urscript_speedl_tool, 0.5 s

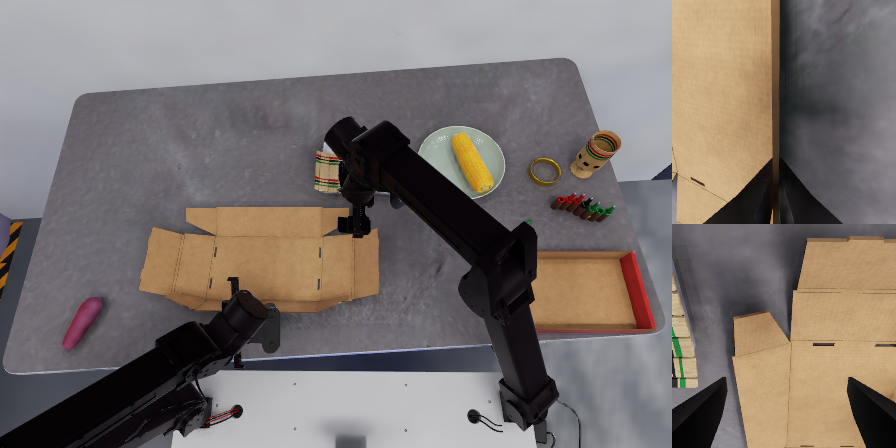R -22 752 363, -26 97 1, -2 1 -100, 72. L -228 827 183, -1 85 52, -2 52 -85, 3. Camera 878, -5 91 41, 100 5 0

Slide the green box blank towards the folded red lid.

speedl(in_tool([0.000, 0.000, 0.000, 0.00, 0.00, 0.00]), a=5) # right
rq_move(41) # right
speedl(in_tool([0.101, 0.007, -0.005, -0.01, 0.01, 0.00]), a=5) # left
rq_move(255) # left
